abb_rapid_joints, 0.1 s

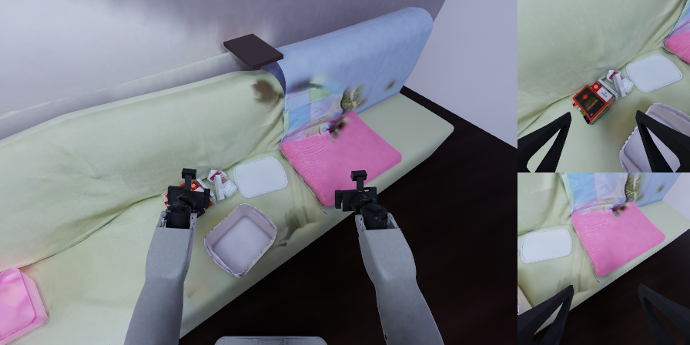R joints 5 -8 1 97 -1 -39 -1, 605 -276 348, 80 -6 -60, 1 -99 13, 89. L joints -5 9 0 -98 -1 41 0, 603 297 355, 79 9 -60, -1 -99 -17, 89. Torso joints -275. Base. Camera 160 60 1066, 59 0 -80, 0 -100 1
T_ROB_R: MoveAbsJ [4.9,-7.9,0.7,97.4,-0.9,-39.4,-0.7], vmax, fine, tool0;
T_ROB_R: g_MoveTo 89.1;
T_ROB_L: MoveAbsJ [-5.1,9.0,0.4,-98.4,-1.0,41.0,0.3], vmax, fine, tool0;
T_ROB_L: g_MoveTo 89.0;
Set_torso [-275.0];
Set_base [0.0,0.0,0.0];

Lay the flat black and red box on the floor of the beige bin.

Set_base [8.2,5.7,-1.1];
